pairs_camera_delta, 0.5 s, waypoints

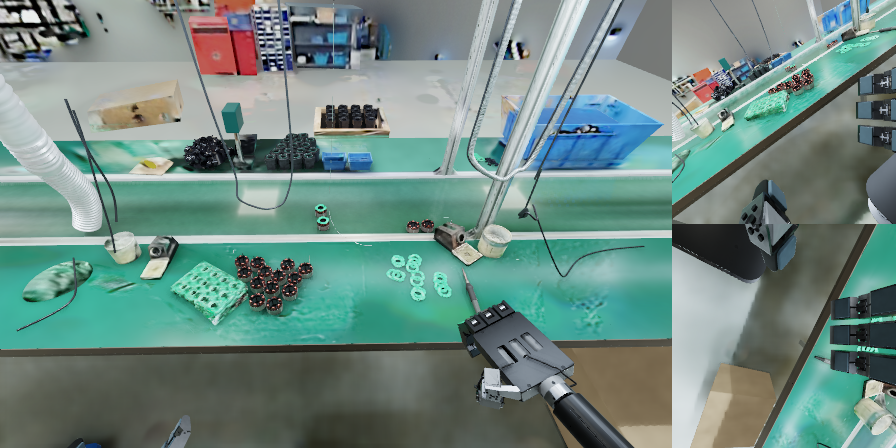R 311 314 664, 25 79 56, -35 61 -71, 75, tips -112 -54 138, -130 -138 139, -106 -159 138, -81 -177 131. L -408 393 577, -30 -32 90, 95 -18 25, 114, tips -111 41 144, -161 174 130, -136 197 130, -109 215 122. Base. Camera 816, 0 -75 -66

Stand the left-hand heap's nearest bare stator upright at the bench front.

R: position x=+0 y=+0 z=+0 rotation rx=+0.1 ry=+0.3 rz=-0.1 grip=-1 thumb thumb_x=+0 thumb_y=+0 thumb_z=+0 index index_x=-1 index_y=-1 index_z=+0 middle middle_x=-1 middle_y=-1 middle_z=+0 ring ring_x=-1 ring_y=-1 ring_z=+0 | L: position x=+0 y=+0 z=+0 rotation rx=+0.1 ry=+0.2 rz=+0.1 thumb thumb_x=+0 thumb_y=+0 thumb_z=+0 index index_x=+0 index_y=+0 index_z=+0 middle middle_x=+0 middle_y=+0 middle_z=+0 ring ring_x=+0 ring_y=+0 ring_z=+0 | base forward=+22 left=+13 turn_left=+0.0
